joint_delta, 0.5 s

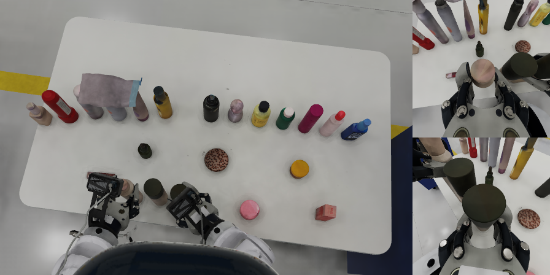R joints -85 -77 53 -101 -86 -9 19, 360 63 103, 62 68 -40, 74 -67 0, 45. L joints 106 -69 -76 -125 80 12 -29, 370 183 138, 85 -17 -50, -19 -98 0, 43. Camera 207 -14 1067, 30 2 -95, 6 -100 0

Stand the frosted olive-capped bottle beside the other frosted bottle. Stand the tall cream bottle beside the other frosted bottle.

R500499498500499500501513 L501502498501497493500513
